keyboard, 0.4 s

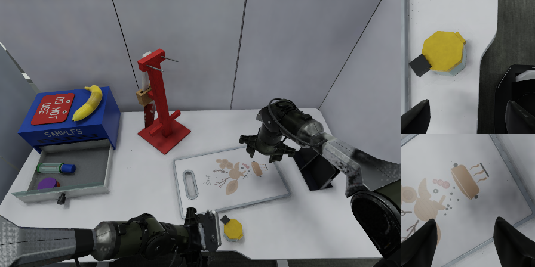R 179 569 367, 6 99 14, 94 -1 -35, 48. L 11 622 140, 52 84 14, 7 12 -99, 67. Camera 699, -1 78 63, 100 2 0

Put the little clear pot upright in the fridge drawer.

R> z2 L> d11 r2 w7 i1 e13 j9
